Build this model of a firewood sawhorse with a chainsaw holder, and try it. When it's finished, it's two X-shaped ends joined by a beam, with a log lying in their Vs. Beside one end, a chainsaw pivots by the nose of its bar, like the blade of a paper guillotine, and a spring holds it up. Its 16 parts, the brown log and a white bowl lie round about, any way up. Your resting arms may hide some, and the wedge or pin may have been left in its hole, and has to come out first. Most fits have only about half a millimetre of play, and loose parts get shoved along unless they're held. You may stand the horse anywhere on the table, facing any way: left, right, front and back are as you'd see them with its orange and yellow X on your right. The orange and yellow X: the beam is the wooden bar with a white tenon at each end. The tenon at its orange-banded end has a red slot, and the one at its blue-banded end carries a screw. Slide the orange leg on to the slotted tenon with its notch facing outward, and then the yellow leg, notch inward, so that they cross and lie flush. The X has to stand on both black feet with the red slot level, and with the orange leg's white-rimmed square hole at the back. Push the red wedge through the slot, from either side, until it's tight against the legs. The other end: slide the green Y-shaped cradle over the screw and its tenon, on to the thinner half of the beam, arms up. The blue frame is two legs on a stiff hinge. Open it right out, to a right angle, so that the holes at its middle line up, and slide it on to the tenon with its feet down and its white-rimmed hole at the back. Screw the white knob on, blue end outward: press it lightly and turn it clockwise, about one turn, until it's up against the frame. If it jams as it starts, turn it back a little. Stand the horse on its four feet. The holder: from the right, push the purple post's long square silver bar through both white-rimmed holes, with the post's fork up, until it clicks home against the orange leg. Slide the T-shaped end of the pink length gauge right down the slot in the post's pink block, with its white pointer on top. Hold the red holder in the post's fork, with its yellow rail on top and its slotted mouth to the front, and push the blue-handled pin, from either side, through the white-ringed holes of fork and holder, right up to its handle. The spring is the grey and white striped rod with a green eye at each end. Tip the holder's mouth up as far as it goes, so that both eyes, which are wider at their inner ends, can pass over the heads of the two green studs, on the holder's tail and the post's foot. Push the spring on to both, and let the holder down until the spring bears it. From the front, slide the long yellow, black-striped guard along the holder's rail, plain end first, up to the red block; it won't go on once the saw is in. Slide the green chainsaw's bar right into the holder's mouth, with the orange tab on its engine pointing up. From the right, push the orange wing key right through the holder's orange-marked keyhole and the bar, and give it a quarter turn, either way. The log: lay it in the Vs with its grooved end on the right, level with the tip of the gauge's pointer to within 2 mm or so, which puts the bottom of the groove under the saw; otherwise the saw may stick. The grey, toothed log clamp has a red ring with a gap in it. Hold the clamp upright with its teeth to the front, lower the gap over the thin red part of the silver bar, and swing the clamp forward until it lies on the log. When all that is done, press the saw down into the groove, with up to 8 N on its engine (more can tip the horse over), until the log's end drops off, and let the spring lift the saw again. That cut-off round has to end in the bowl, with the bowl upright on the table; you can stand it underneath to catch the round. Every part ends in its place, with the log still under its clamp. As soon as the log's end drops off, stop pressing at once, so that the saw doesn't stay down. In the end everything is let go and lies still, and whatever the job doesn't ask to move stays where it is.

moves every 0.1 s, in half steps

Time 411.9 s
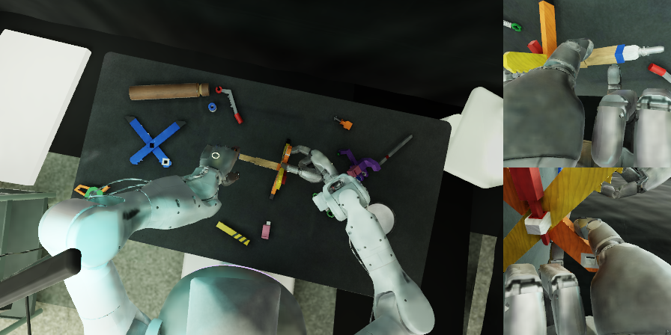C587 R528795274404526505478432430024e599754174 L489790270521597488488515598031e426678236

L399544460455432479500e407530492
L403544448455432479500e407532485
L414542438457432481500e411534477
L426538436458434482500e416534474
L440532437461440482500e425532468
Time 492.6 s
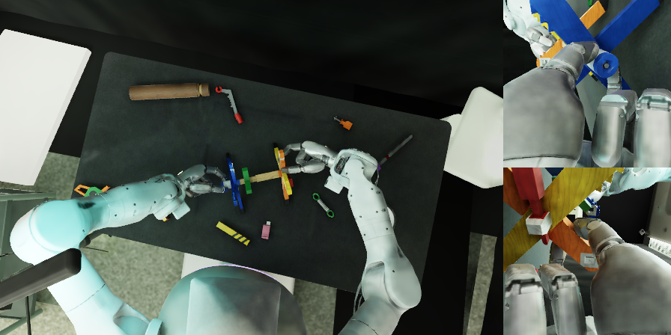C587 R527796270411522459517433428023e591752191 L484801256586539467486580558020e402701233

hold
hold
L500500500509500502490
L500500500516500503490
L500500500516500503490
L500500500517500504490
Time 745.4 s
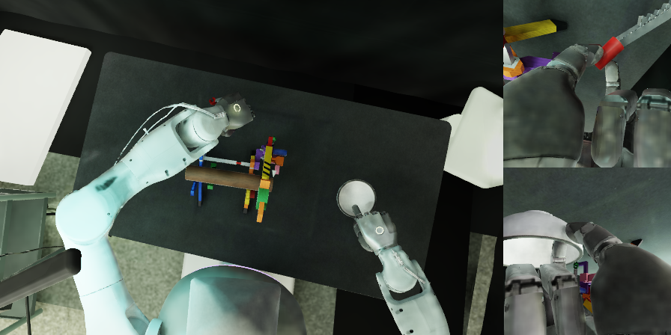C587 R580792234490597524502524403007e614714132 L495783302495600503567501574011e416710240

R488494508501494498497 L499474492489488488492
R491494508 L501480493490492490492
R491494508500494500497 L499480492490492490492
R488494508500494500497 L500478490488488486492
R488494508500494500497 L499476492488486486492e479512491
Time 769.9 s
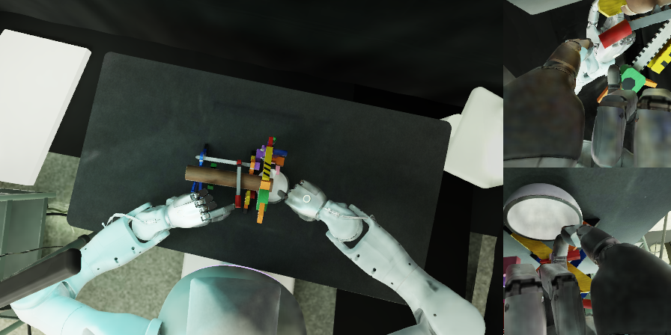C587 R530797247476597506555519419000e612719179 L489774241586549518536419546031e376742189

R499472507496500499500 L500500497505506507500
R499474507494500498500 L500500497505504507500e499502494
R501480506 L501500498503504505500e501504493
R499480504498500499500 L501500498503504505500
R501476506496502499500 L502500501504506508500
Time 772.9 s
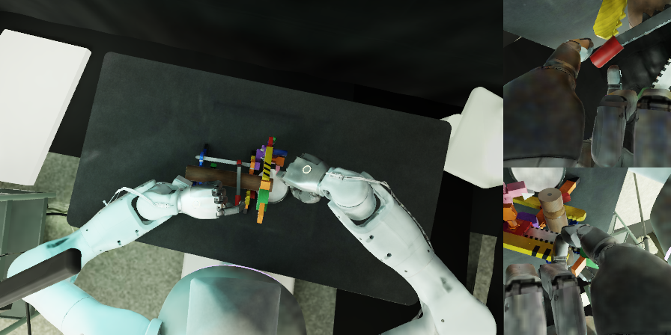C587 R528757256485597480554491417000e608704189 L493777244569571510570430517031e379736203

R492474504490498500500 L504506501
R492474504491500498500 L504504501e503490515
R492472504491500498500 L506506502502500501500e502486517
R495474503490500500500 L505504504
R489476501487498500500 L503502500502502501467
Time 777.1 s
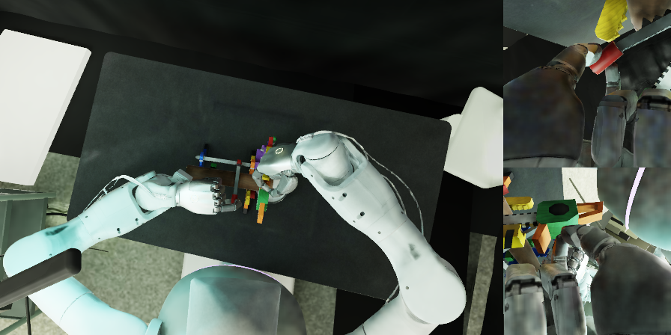C587 R514749252488578438560456433000e590693207 L492778245571571502570430512013e381728212

L496500499
hold
hold
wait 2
L500500500500502500522
L500500500500502500522
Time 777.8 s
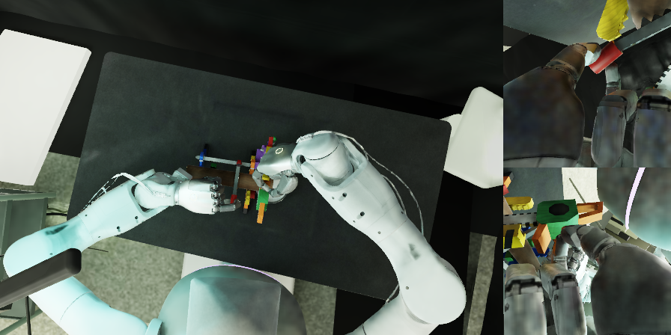C587 R514749252488578438560456433000e590693207 L491778245571570501570429510015e381728212

L500500500500500500512
hold
hold
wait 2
L485488506
L470476509
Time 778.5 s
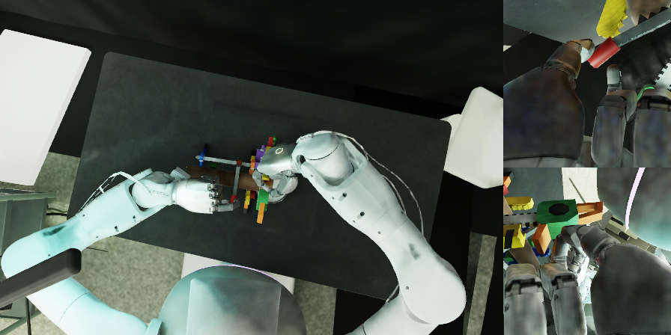C587 R514749252488578438560456433000e590693207 L490777245571570501570429511028e381727211

L453464514
L442456518
L466474514
L484484510e499468504
L496496502
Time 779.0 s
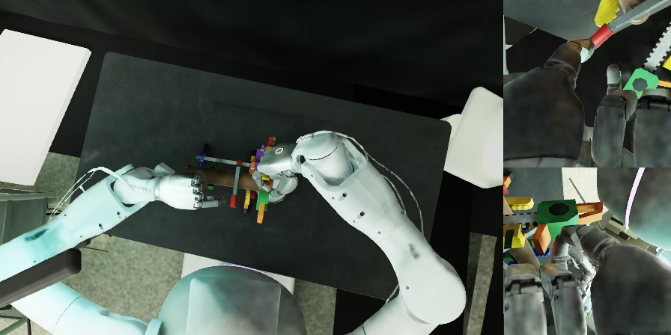C587 R514749252488578438560456433000e590693207 L481770248571570501570429510028e378715210

hold
hold
hold
R496510492
R495518483498498499500
R499514489
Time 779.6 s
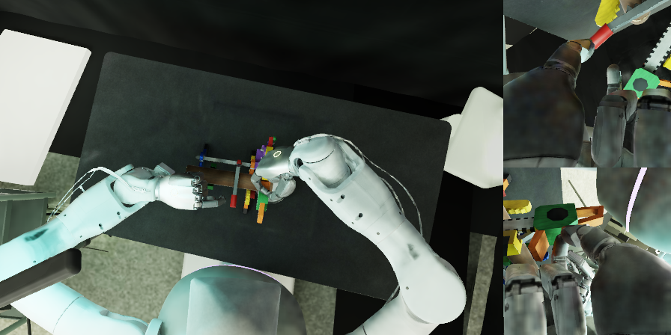C587 R513751250489577437561455434000e591693207 L481770248571570501570429510028e378715210

R499512489
R498516483
R498518480
R498518480
R498518480
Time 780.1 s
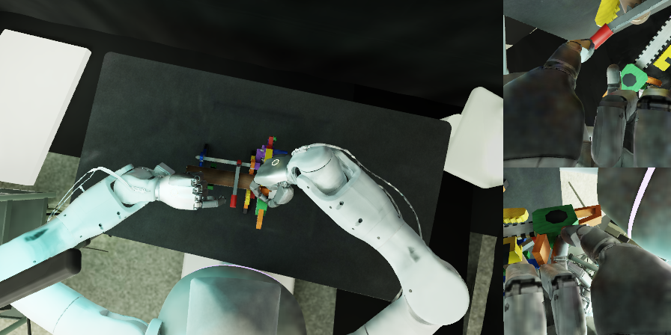C587 R512755245490577438561455434000e593694206 L481770248571570501570429510028e378715210

R499510489
R500512490
R498520486
R498520486e503498497
R497518488e503496497
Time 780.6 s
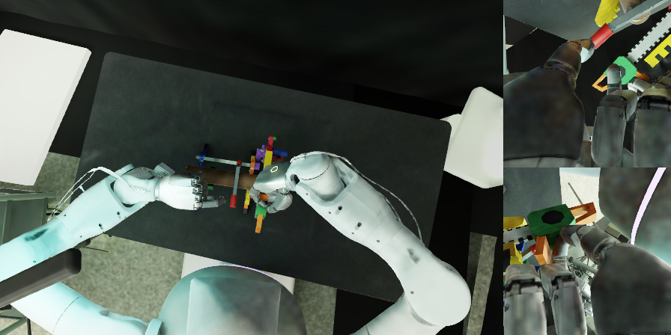C587 R512760241489577438561455434000e594695204 L481770248571570501570429510028e378715210

R499516489
R499516489
R499512494
R499510494
R499512494
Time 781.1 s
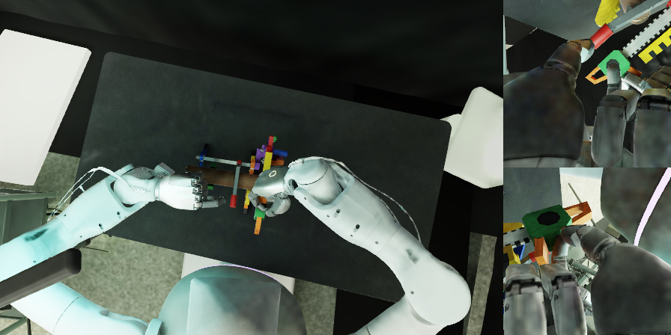C587 R511763239489577437561455434000e594696204 L481770248571570501570429510028e378715210

R501514496
R501512496
R500510497
R500510497
R501508498
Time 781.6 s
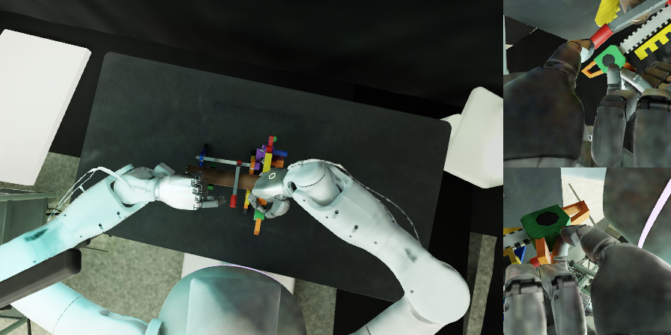C587 R511766237489577437561455434000e595697204 L481770248571570501570429510028e378715210

R501508498
R500508497
R500508497
R501508498
R503508497
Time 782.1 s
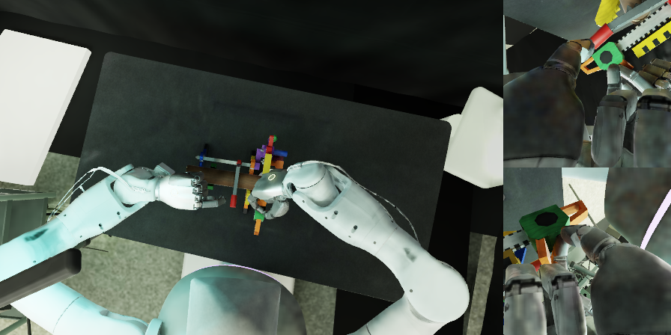C587 R511768237489577437561455434000e595698204 L481770248571570501570429510028e378715210

R500508497
R500508497
R500508497
R500508497
R501506498
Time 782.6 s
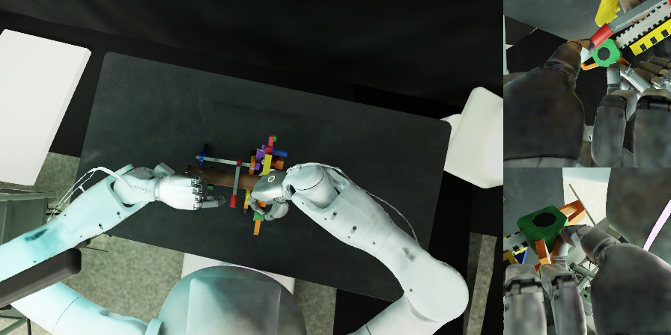C587 R511769236489577437561455434000e595699204 L481770248571570501570429510028e378715210

hold
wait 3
R500504500
R501506498
R500508497
R500508497
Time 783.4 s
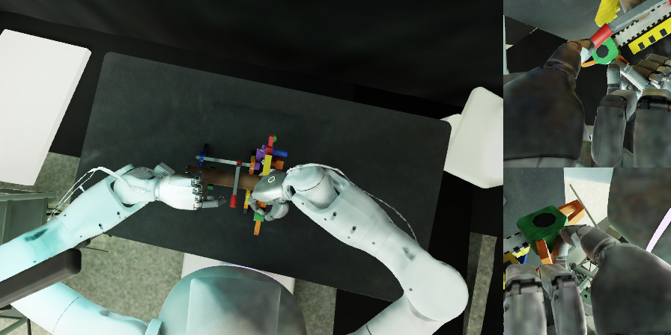C587 R511771235489577438561455434000e595699204 L481770248571570501570429510028e378715210

R500508497
R500508497
R501508498
R501508498
R498506499
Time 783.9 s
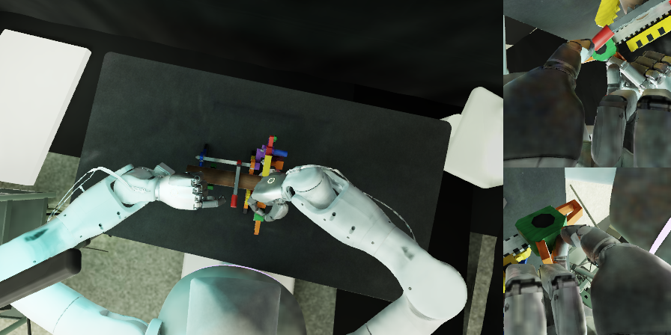C587 R511773235489577437561455434000e595700205 L481770248571570501570429510028e378715210

R498508499
R501510498
R501510498
R501508498
R501508498
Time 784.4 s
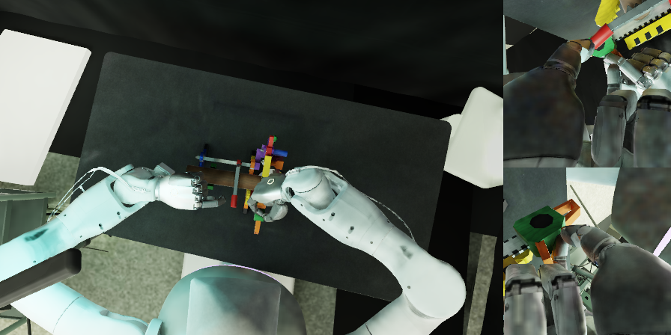C587 R510775234489577437561455434000e595701205 L481770248571570501570429510028e378715210

R498508499
R498508499
R500508500
R500506500
R500500500
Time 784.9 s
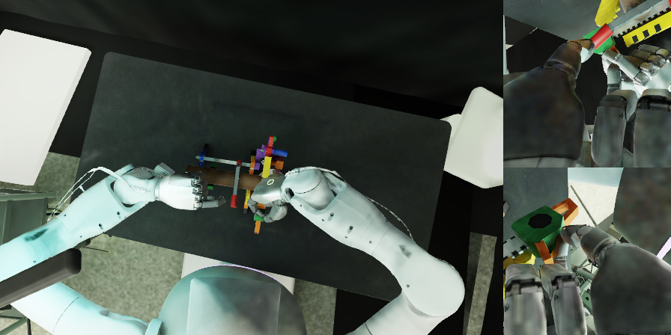C587 R510776234489577437561455434000e595702205 L481770248571570501570429510028e378715210

R502496501
R500494503
R500492503
R500490503
R499490502
R499492502
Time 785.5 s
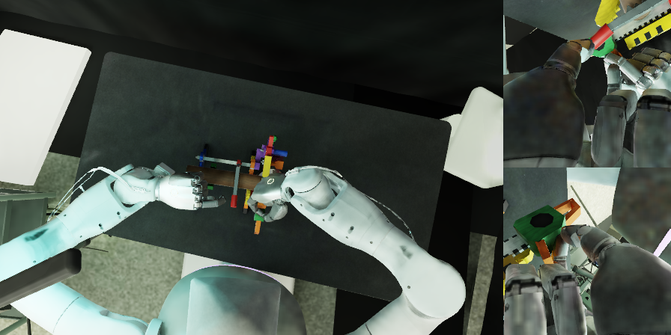C587 R510774234490577438561455434000e595701205 L481770248571570501570429510028e378715210

R502492501
R500496500
hold
hold
hold
R502472510
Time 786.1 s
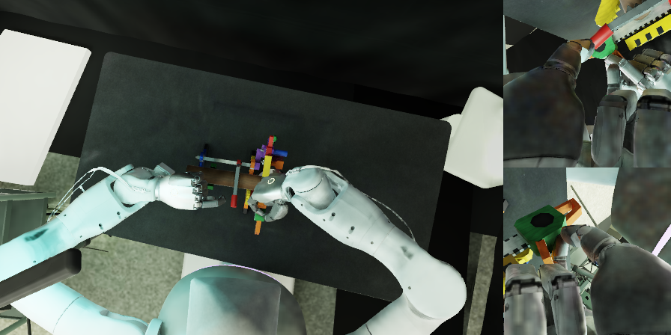C587 R511773235489577437560455434000e595700205 L481770248571570501570429510028e378715210

R503446518
R503440525
R505442529
R507448533
R507452536
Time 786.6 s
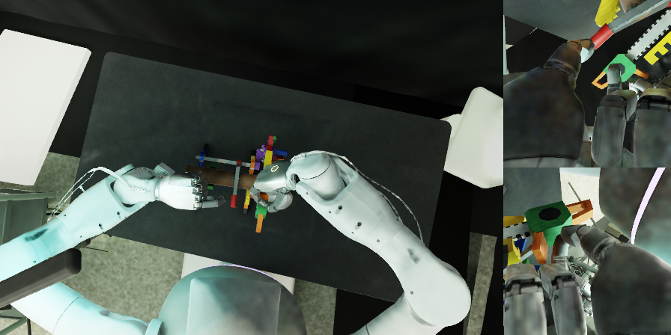C587 R512758243489577437560455434000e593694205 L481770248571570501570429510028e378715210

R506456541
R506460543
R507460539
R507458536
R504476521
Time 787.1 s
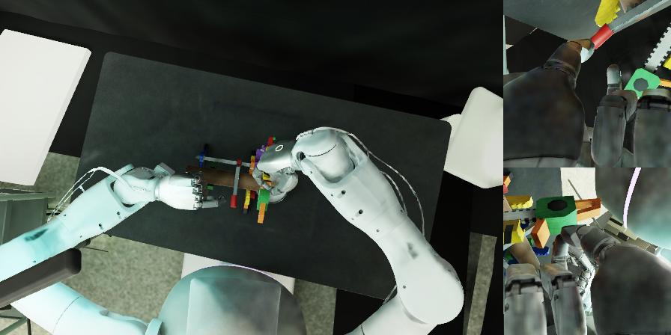C587 R514747253489577437560455434000e589691208 L481770248571570501570429510028e378715210

R500494503
hold
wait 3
R513500503502502501530
R523498506500500503530
R526496506499500502518
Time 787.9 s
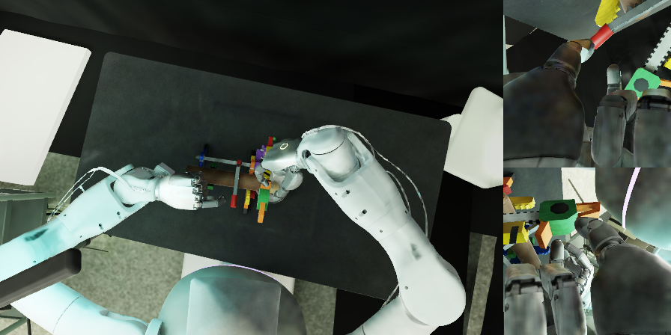C587 R517746254488577438561456434026e590691207 L481770248571570501570429510028e378715210

R526498506
R528498507
R526498506
R525498504
R517498504
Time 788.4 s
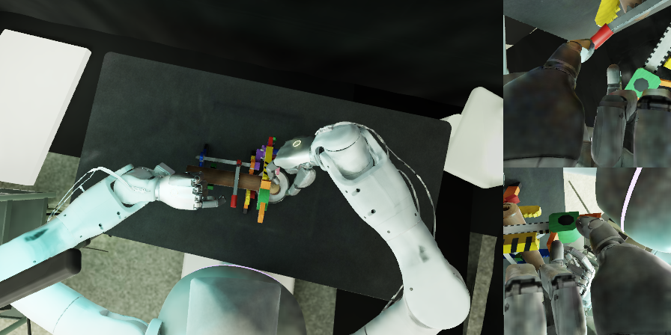C587 R524746255488577438561456434028e592692205 L481770248571570501570429510028e378715210

R516498503
R517498504
R517498504
R516498503
R513500503
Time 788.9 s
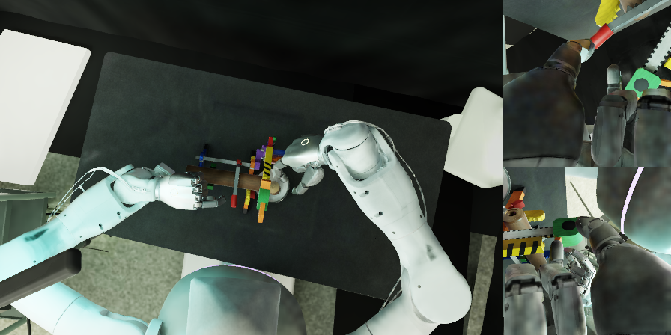C587 R528745256488578438560456433028e595701205 L481770248571570501570429510028e378715210

R513500503
R510500500501502498500
R504500501
hold
hold
hold
